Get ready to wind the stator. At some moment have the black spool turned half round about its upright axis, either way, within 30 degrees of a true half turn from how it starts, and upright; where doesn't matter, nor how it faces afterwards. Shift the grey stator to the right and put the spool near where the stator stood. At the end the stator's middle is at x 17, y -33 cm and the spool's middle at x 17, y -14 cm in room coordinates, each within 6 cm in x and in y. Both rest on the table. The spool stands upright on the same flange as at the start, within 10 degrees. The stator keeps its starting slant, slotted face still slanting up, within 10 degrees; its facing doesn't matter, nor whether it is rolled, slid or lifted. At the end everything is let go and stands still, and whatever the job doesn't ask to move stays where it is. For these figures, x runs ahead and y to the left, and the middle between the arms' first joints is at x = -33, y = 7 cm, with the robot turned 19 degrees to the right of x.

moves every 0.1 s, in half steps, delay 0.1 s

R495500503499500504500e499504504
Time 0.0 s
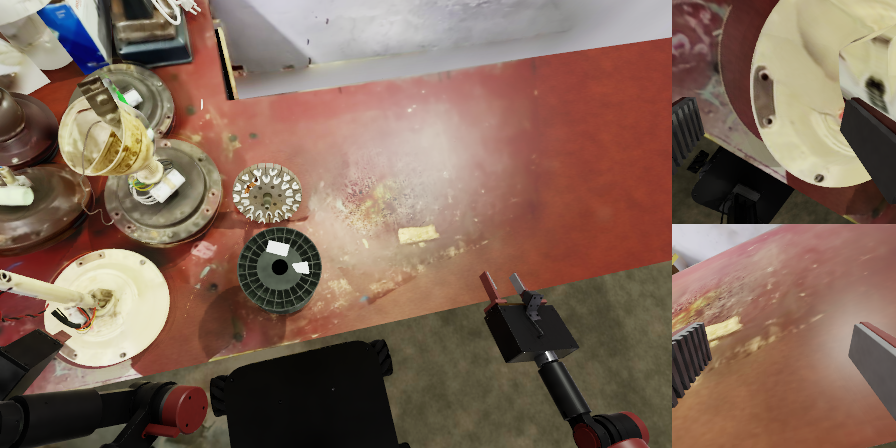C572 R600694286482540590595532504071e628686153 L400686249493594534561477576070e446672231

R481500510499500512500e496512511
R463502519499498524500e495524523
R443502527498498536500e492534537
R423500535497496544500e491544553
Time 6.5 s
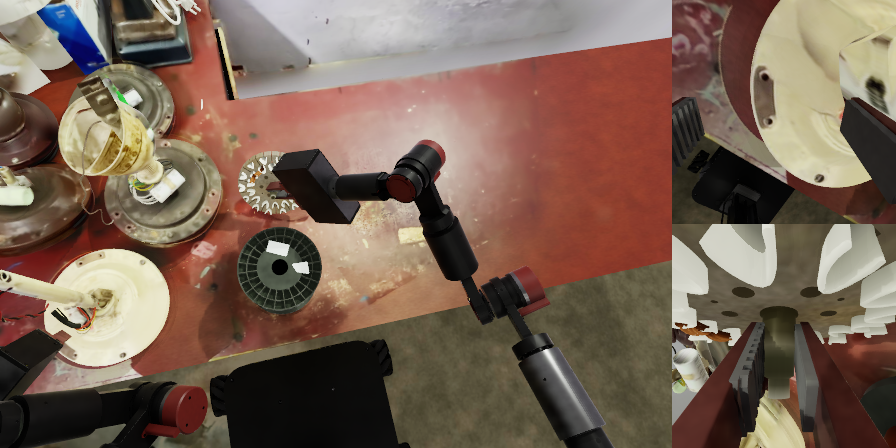C572 R487688324434571523558568456014e583673269 L400686249493594534561477576070e446672231

R498494502
R498494502
R498496500
hold
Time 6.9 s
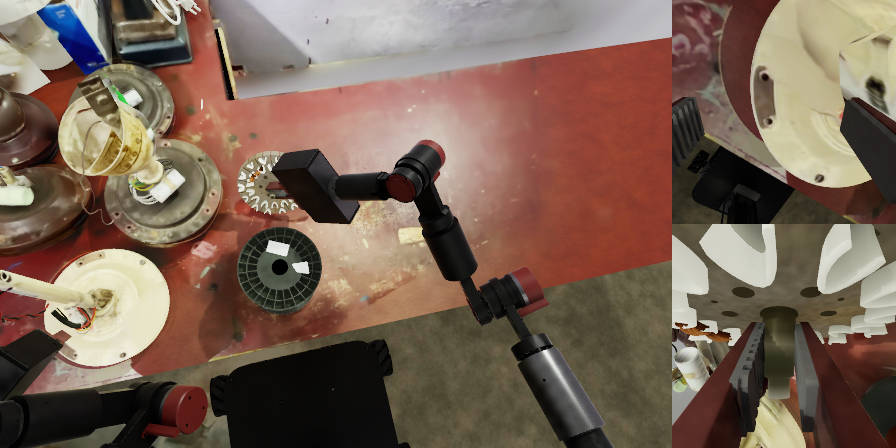C572 R487687324433571523558569457014e583673269 L400686249493594534561477576070e446672231

hold
hold
R530504515498498500490e517502506
R605512545497496497490e564506516
R683516570497496497490e612508522
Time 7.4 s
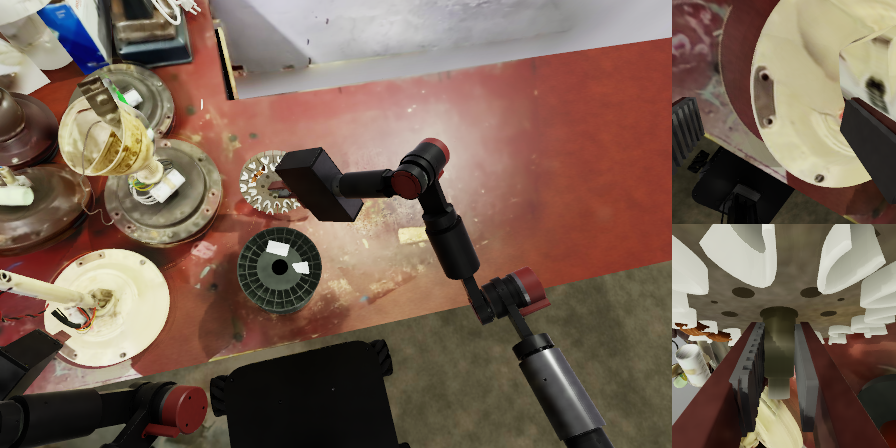C572 R496688328433571520560568458014e590673270 L400686249493594534561477576070e446672231

R728508574498494500490e639506518
R712494552501492504490e629502507
R642488527e588500499
R560494507e537498500
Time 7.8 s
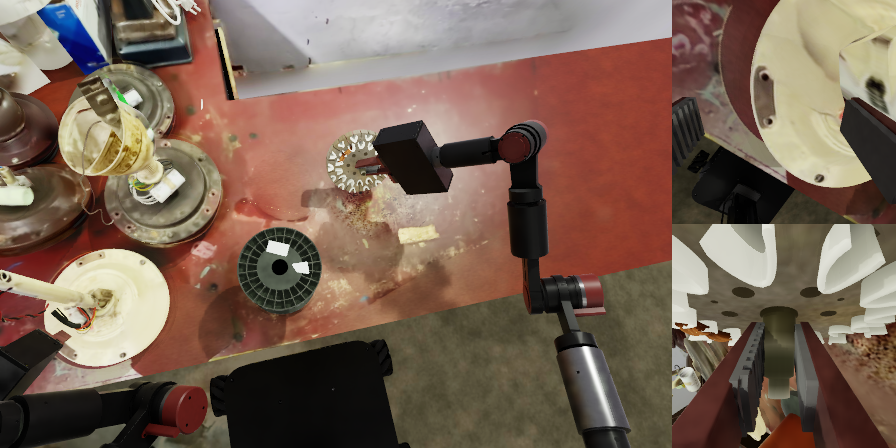C572 R537688340432571518561569460014e610674273 L400686249493594534561477576070e446672231

R509498498
hold
hold
hold
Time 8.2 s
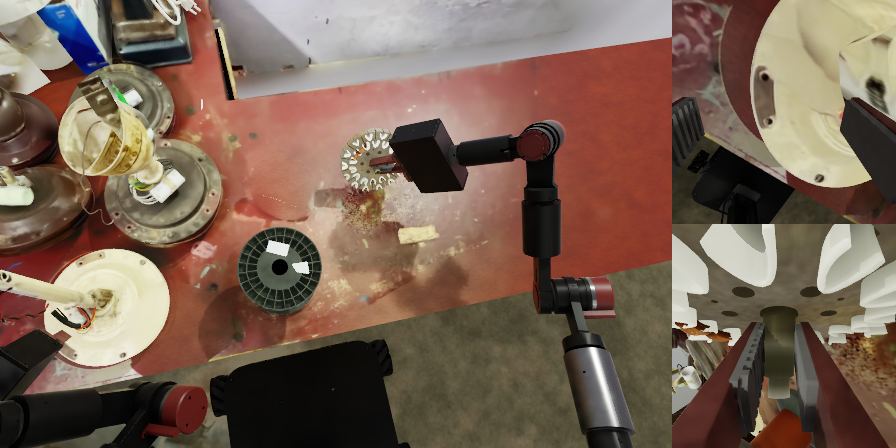C572 R538688339432571518561569461014e614674272 L400686249493594534561477576070e446672231

R500512500
R500522500
R500528500
R500528500
R500516500
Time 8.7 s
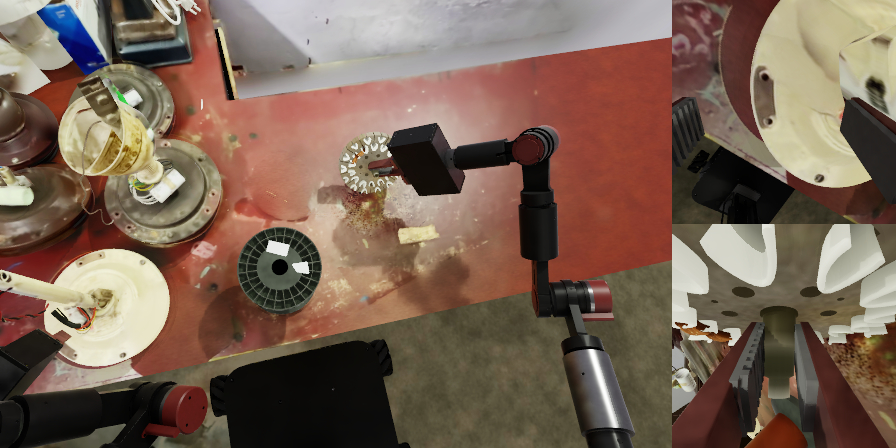C572 R538693339431571518561569461014e614676271 L400686249493594534561477576070e446672231

R500514500
R500518500e486514491
R500512500e485512493
R500504498498500500526
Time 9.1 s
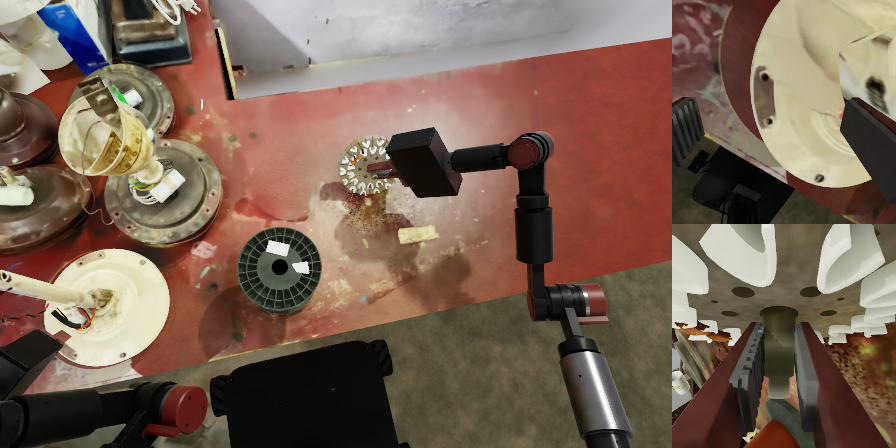C572 R538695340431570518561570462014e613678270 L400686249493594534561477576070e446672231

R500504498498500500526
R500504498500502500520
R502506498498502498507
R504508499
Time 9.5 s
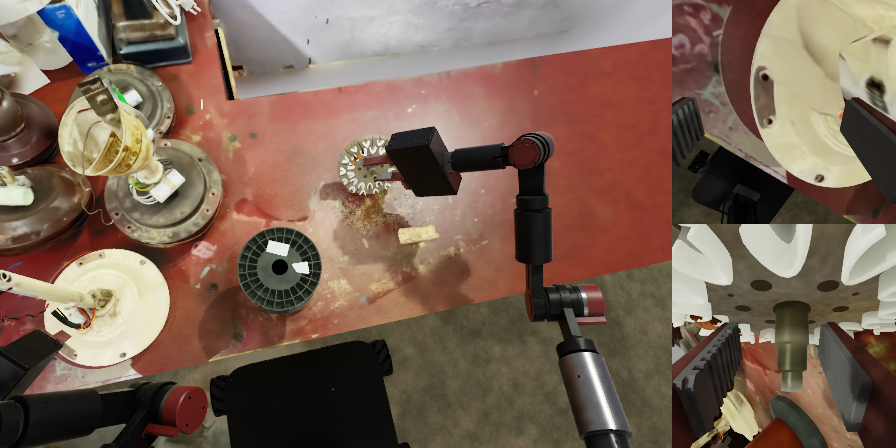C572 R537693340430569519560571462039e612678270 L400686249493594534561477576070e446672231

R502504500
hold
R504494499500500500504
R509484498
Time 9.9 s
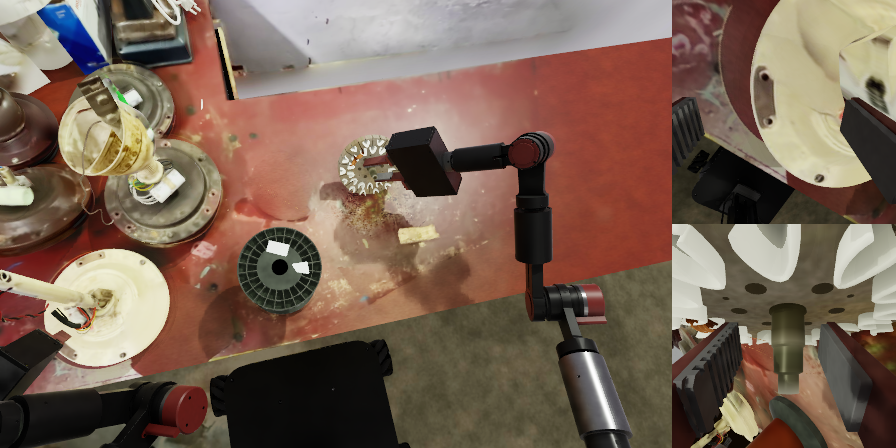C572 R538694339431570518560570462041e612677270 L400686249493594534561477576070e446672231

R511480496500500500507
R511480498500500500505
R513482499500500500507
R511482496500500500505
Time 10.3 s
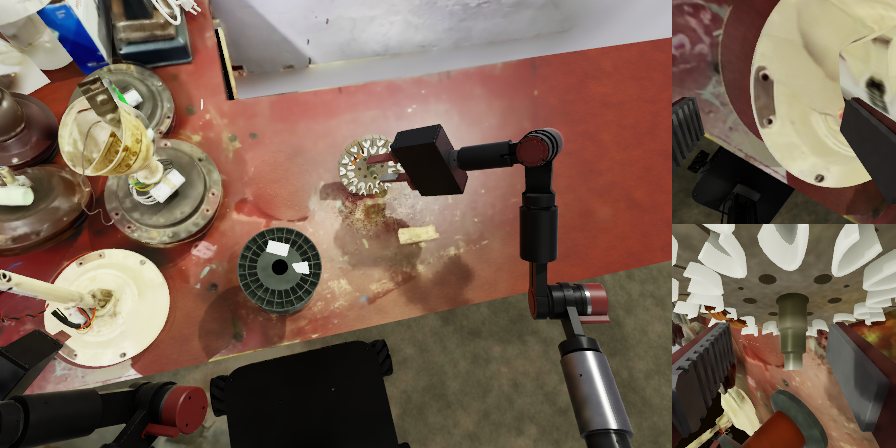C572 R540690339430570518560570462050e613676271 L400686249493594534561477576070e446672231

R511480496500500500506e491496502
R511480498500500500505e489496502
R506490499
hold
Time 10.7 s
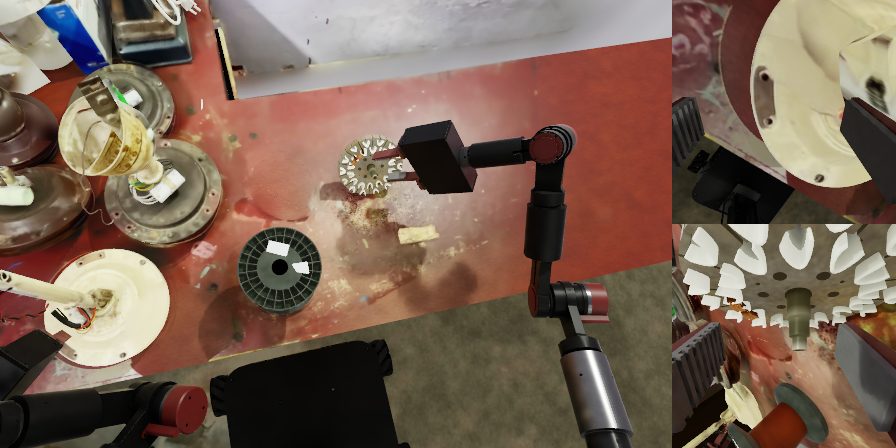C572 R542686338430569518560570462056e613676271 L400686249493594534561477576070e446672231

hold
hold
R495502495500496500500e498500500
R482508480497486503500e496500501
R464514459496474507500e492502500
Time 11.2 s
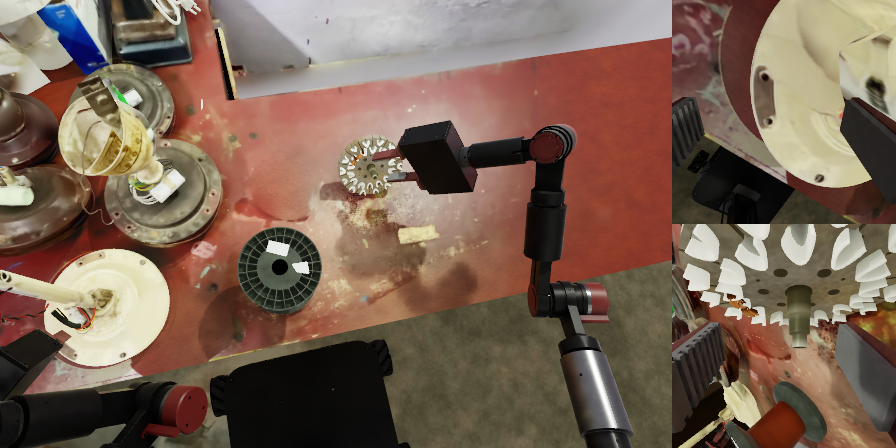C572 R541686336429569515561571464056e612676271 L400686249493594534561477576070e446672231

R450516440495464513500e488504497
R443514424494456519500e484504499
R440508416495450525500e480504498
R443500412495450532500e478504497
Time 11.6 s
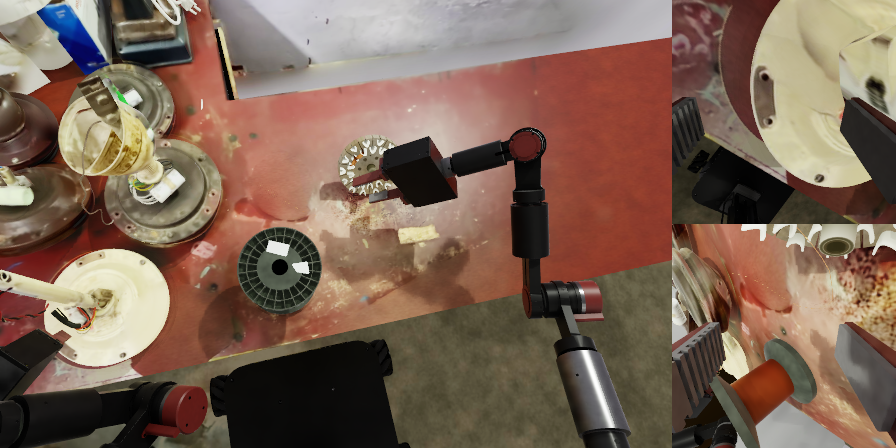C572 R529689321420558487559579483056e609677271 L400686249493594534561477576070e446672231

R449492415496454538500e478506497
R457482425497458542500e478504497
R464476437499466545500e478504497
R472472449499472545500e478504495
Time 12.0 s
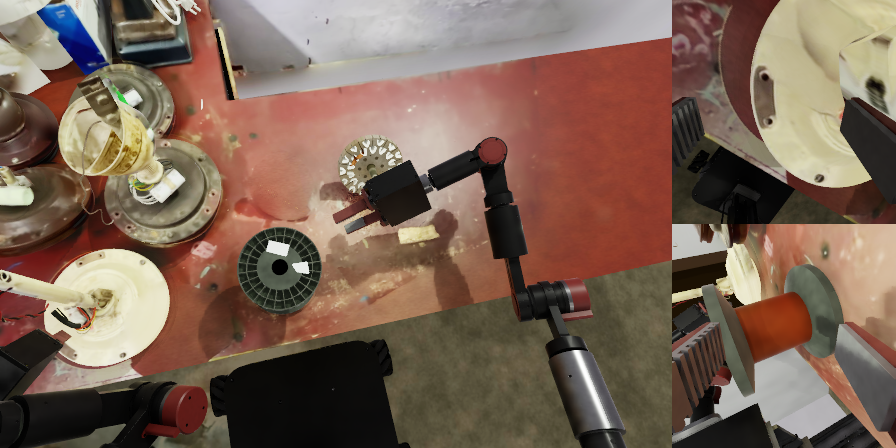C572 R519686305414531460535594497056e605678270 L400686249493594534561477576070e446672231

R482472461499480543500e480504496
R489474473500488539500e485506495
R493478484499492535500e486504497
R495484493499496524500e488500499
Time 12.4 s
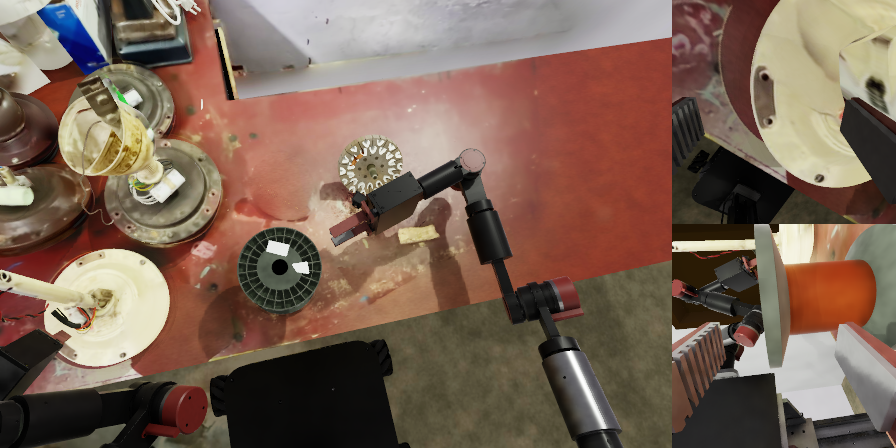C572 R516680299413506450507600500056e601679269 L400686249493594534561477576070e446672231

R497492495501498515500e494502499
Re498500500
hold
hold
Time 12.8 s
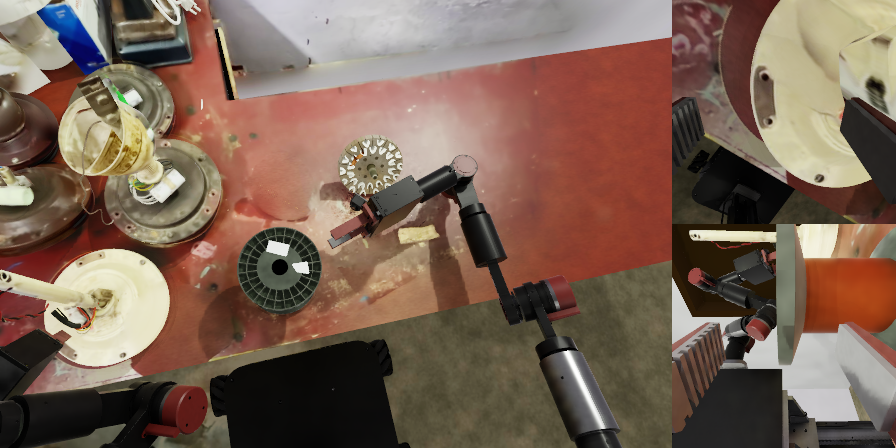C572 R516679298414500450500600500056e600679269 L400686249493594534561477576070e446672231

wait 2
R493500496
R487500493
R482500490498500500495
R480502489498500498495
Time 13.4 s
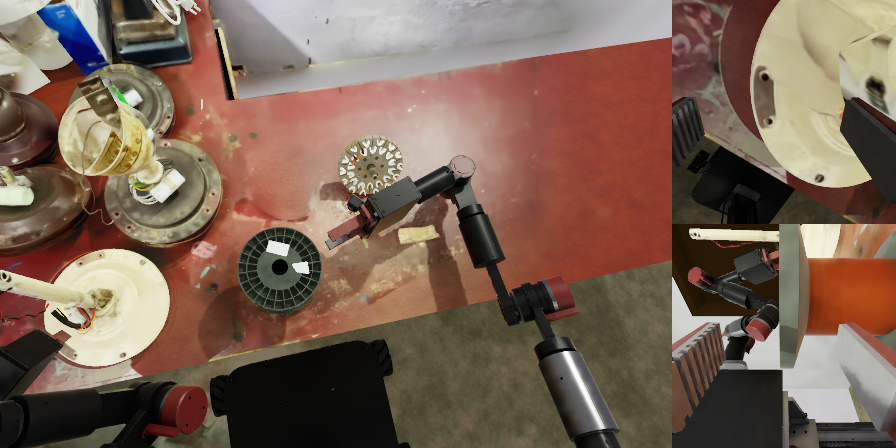C572 R514679297414500449500600500055e599679268 L400686249493594534561477576070e446672231

R478504489500500500494
R478502489
R485502493
R487500493
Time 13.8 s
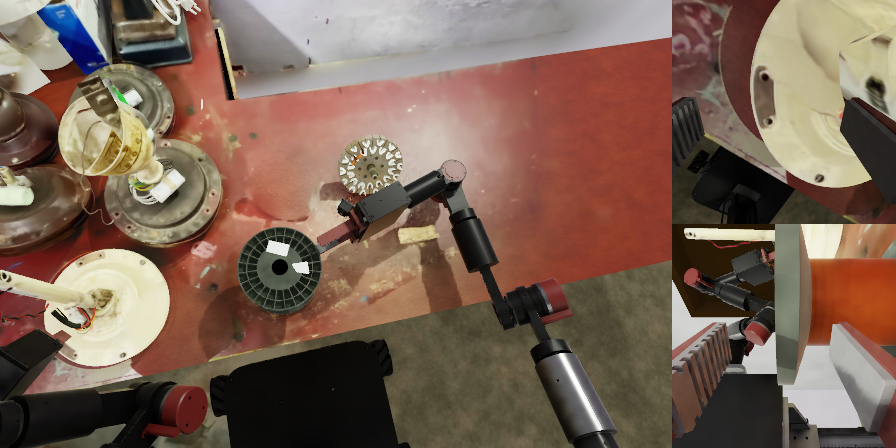C572 R509679295414500449500600500050e598681267 L400686249493594534561477576070e446672231

R484500490
R488502491
R489502494500500500493
R487502495500500498493
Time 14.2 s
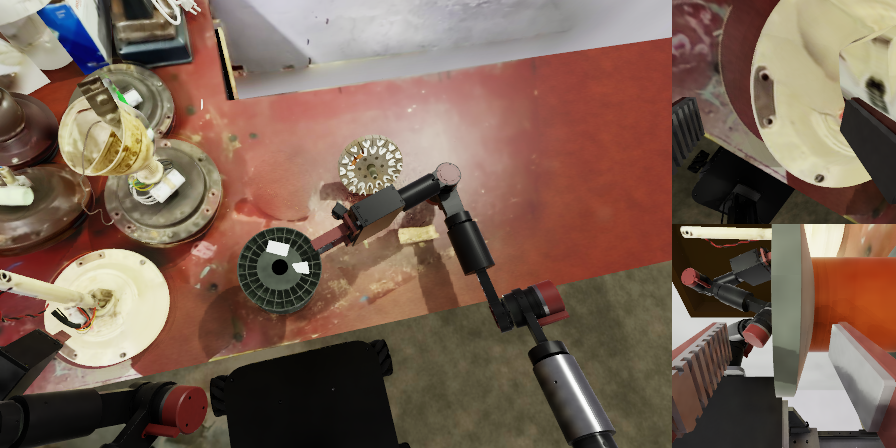C572 R507680293414500449500600500047e596682266 L400686249493594534561477576070e446672231

R487502493
R493500496
R493500496
R491500496
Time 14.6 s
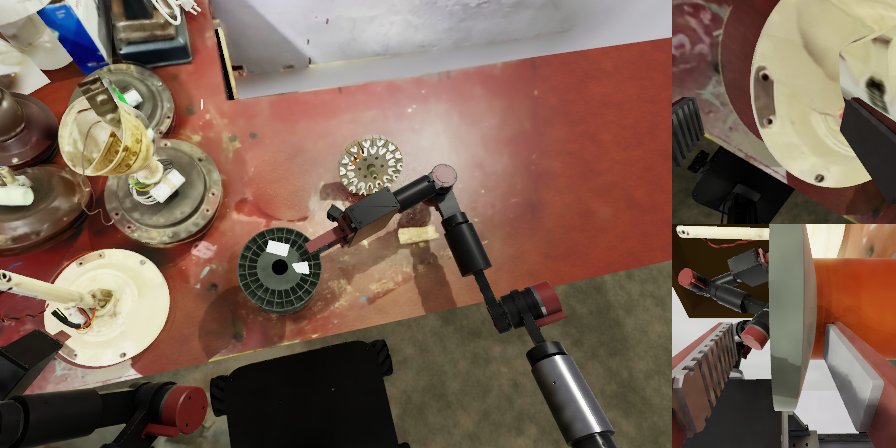C572 R505680292414501449500600501044e596682266 L400686249493594534561477576070e446672231

R489502494
R493502496
R498500500500500500460
R500500500500500500460e493504494
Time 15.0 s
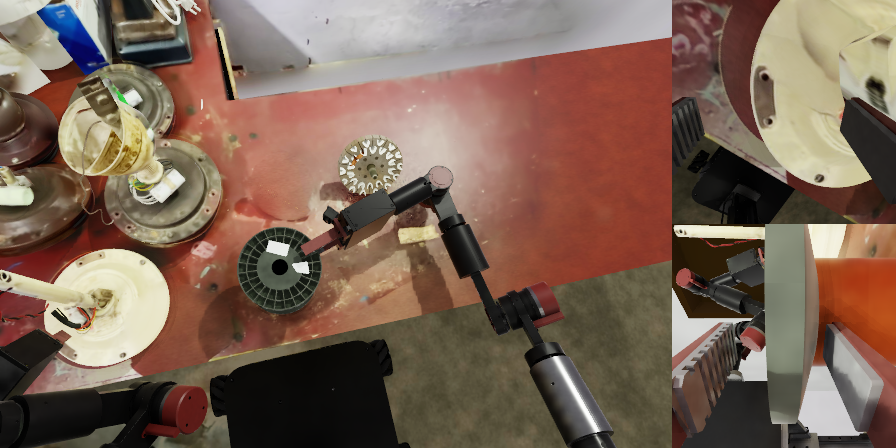C572 R503680291414501449501600501034e595682265 L400686249493594534561477576070e446672231

R500500500500500500467e493504494
R500498500498500502479
R500496500498500502480
R500498500500500500480
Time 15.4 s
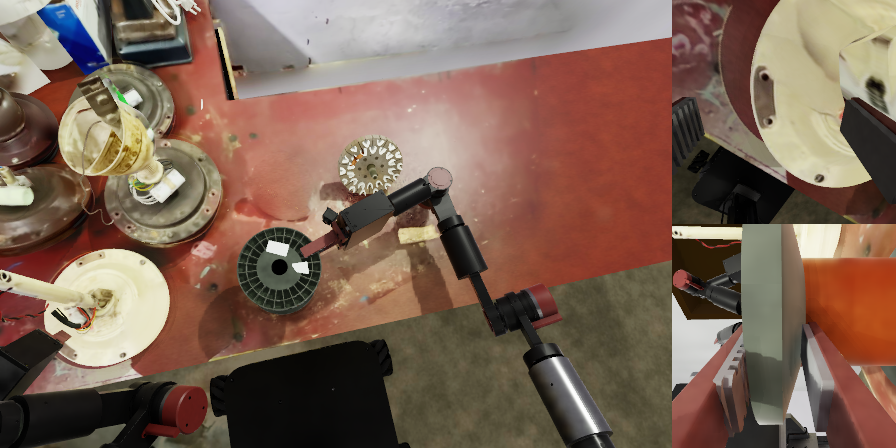C572 R503681291414501449502600500021e594683265 L400686249493594534561477576070e446672231

R500498500500500500480
R500490500
R500482500
R500478500
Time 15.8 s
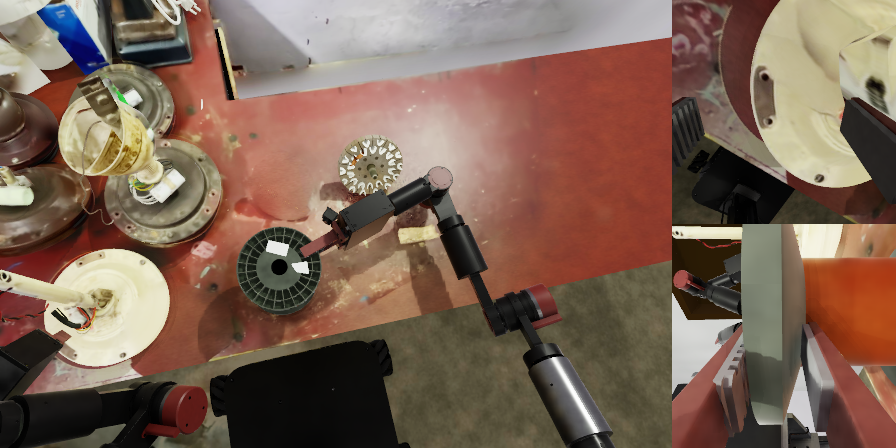C572 R503680291414502449502600500021e594683265 L400686249493594534561477576070e446672231

R500478500
R500486500
R500496500
hold
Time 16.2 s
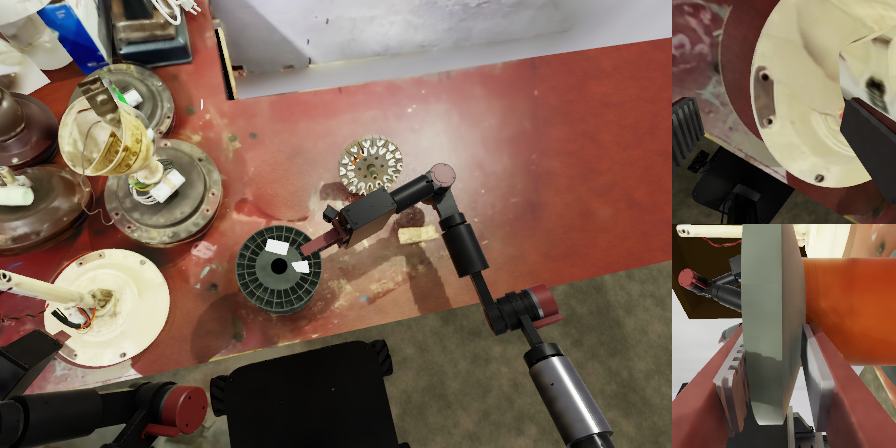C572 R503677291414501449502600500021e595684264 L400686249493594534561477576070e446672231

hold
R506498499500510500490
R515498497500520500490
R522502492500526500490
R524504493500530500490
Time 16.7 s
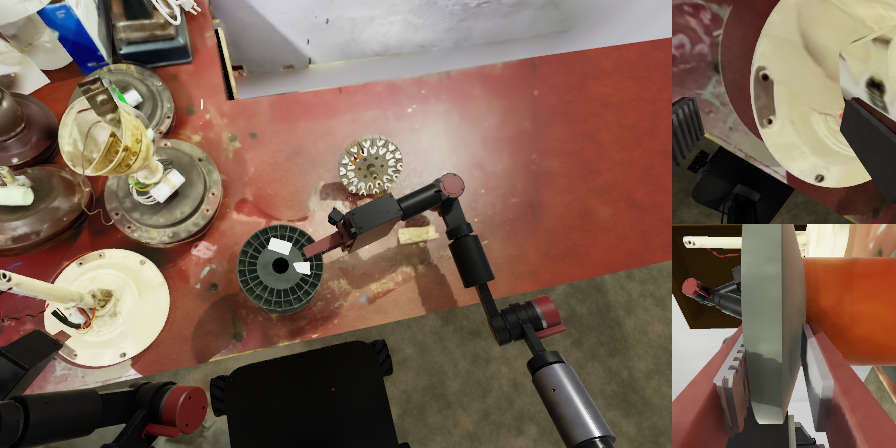C572 R505676290408502460502600500021e601690257 L400686249493594534561477576070e446672231

R524504491500532500490
R524506491500532500490
R524504491500532500490
R524502491500534500490
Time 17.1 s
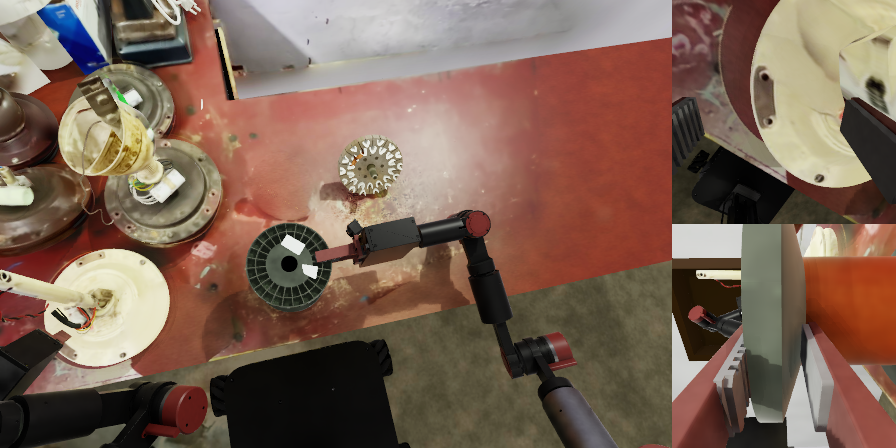C572 R510677288401502483502600500021e610701241 L400686249493594534561477576070e446672231

R524504491500534500490
R523506491500536500490
R523504491500538500490
R521504490498536500490
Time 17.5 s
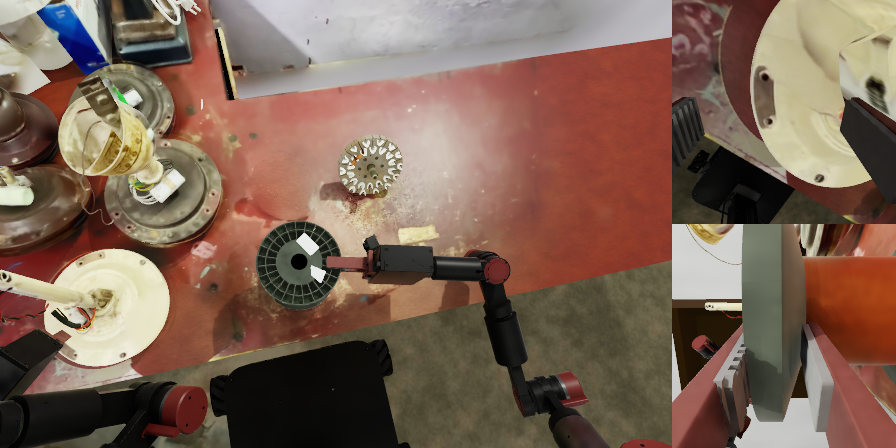C572 R515677286400502510502600500021e617707222 L400686249493594534561477576070e446672231

R519502490500536500490
R519502490500536500490
R519502490500536500490
R519502490500538500490
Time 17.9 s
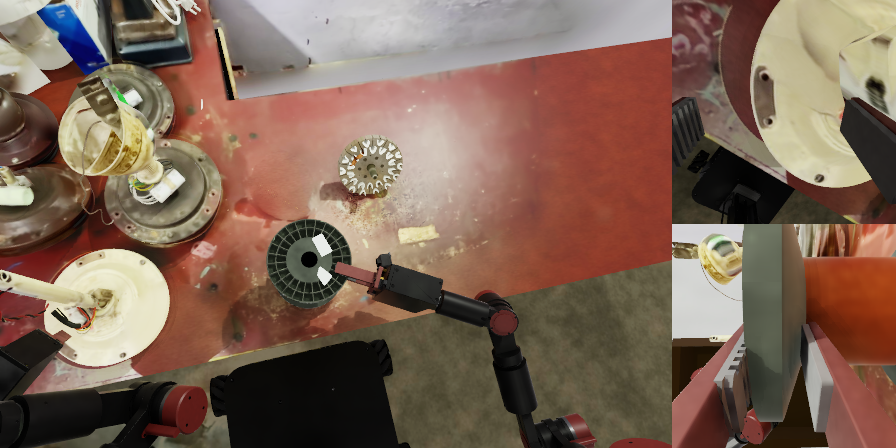C572 R519677284407502536502600500021e618708202 L400686249493594534561477576070e446672231

R516502491500536500490
R514504491500536500490
R514504491500538500490
R514504493498538500490
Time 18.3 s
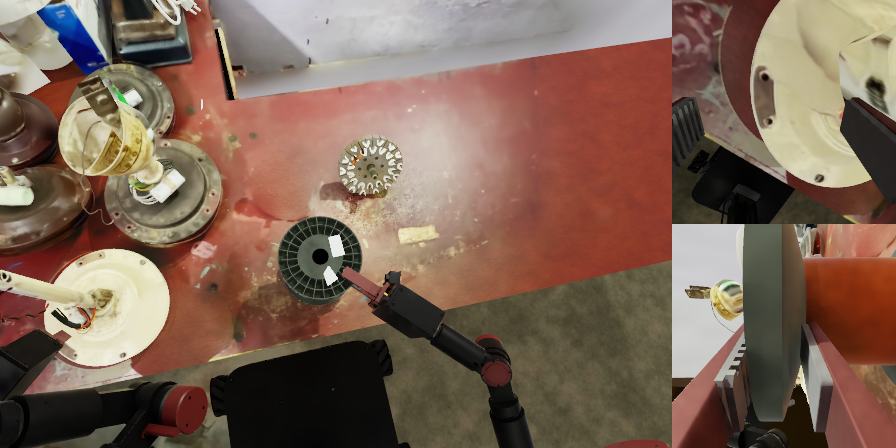C572 R522677282420501560501600500020e611705180 L400686249493594534561477576070e446672231

R514508493498536500490
R512512492500536500490
R510514494500534500490
R507512495500532500490
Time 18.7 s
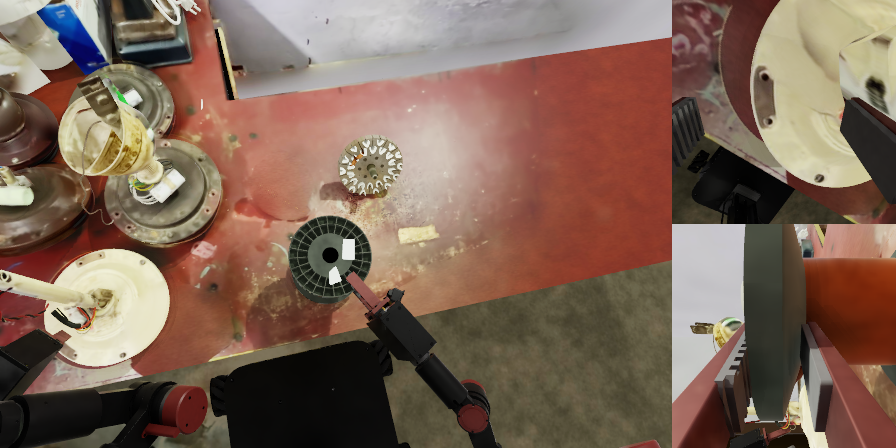C572 R524679281438501579501600499020e603697162 L400686249493594534561477576070e446672231

R505512497500516498490
R502512498
R502506500500502500524
R500500500500502500524
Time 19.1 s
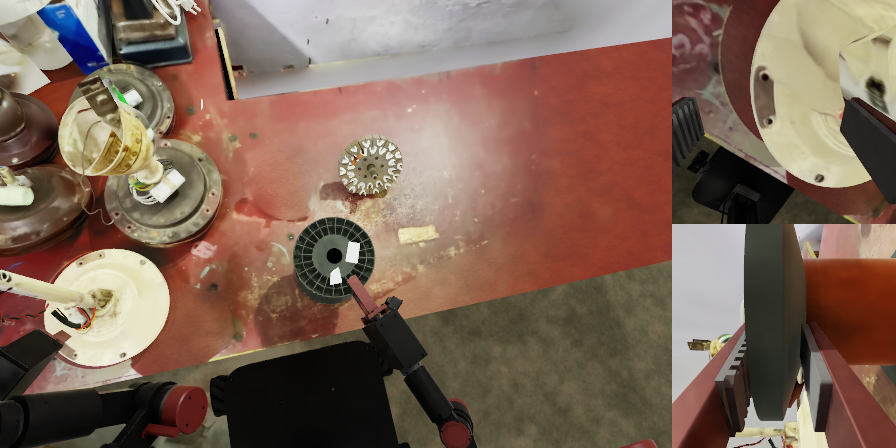C572 R525681280445501583500600499025e601694157 L400686249493594534561477576070e446672231

R500500500500500498519
R500502500500500498507
hold
hold
